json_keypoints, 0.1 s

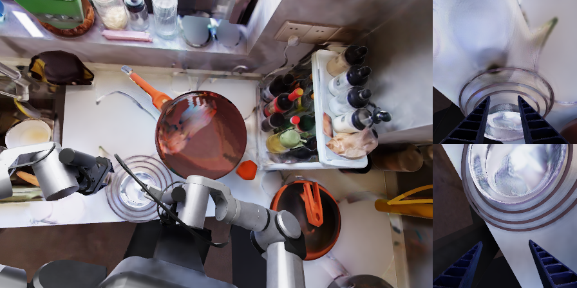R 160 89 71, -24 25 -94, 95 -13 -28, 73. L 190 315 71, -2 -13 -99, 99 -11 0, 45. Camera 272 107 910, 19 -13 -97, 32 -93 18
{"right": {"points": [189.1, 59.0, 184.0, 116.1, 95.3, 84.5, 204.4, 82.9, 58.5]}, "left": {"points": [191.8, 330.0, 190.3, 221.9, 311.5, 71.2, 157.7, 318.4, 71.4]}}

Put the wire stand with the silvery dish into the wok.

{"right": {"points": [186.0, 75.4, 189.1, 121.2, 99.8, 80.4, 213.6, 89.4, 63.9]}, "left": {"points": [191.7, 330.0, 190.3, 222.2, 311.4, 71.2, 157.3, 318.5, 71.4]}}
